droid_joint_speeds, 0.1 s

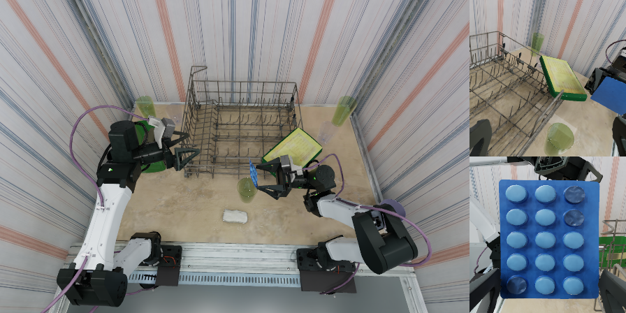R joints 22 75 21 72 -68 18, 198 -59 261, -1 99 11, 100 2 -2, 73. L joints -1 56 58 -26 60 3, 258 154 352, 46 -86 -22, -82 -50 29, 90. Camera -165 10 952, 54 1 -84, 2 -100 0

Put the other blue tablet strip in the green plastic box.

[0.00, 0.00, 0.00, 0.00, 0.00, 0.00, 0.26, -0.60, -0.14, -0.53, 1.05, -0.18, -0.38, 0.00]
